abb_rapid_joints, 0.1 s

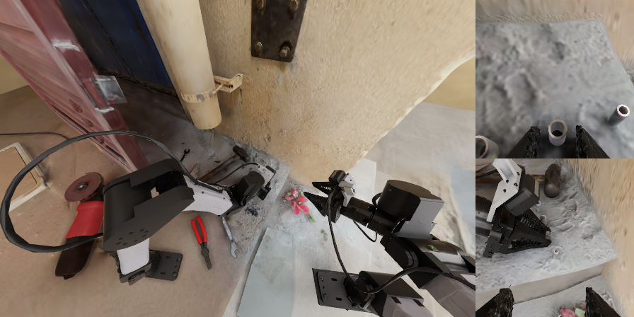R joints 1 46 19 -8 -43 -25, 245 -199 428, 60 68 -42, 75 -67 -1, 49. L joints -53 121 53 38 -13 -6, 334 -72 310, 68 -54 -50, -63 -78 -1, 25. Camera 55 1 849, 58 10 -81, 10 -99 -5
T_ROB_R: MoveAbsJ [0.5,45.7,18.8,-7.7,-42.8,-24.7], vmax, fine, tool0;
T_ROB_R: g_MoveTo 49.1;
T_ROB_L: MoveAbsJ [-53.1,121.4,53.2,37.9,-13.0,-6.4], vmax, fine, tool0;
T_ROB_L: g_MoveTo 25.4;

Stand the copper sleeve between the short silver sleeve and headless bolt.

T_ROB_R: g_MoveTo 49.9;
T_ROB_L: MoveAbsJ [-53.3,118.2,52.2,36.1,-13.2,-6.6], vmax, fine, tool0;
T_ROB_L: g_MoveTo 26.4;
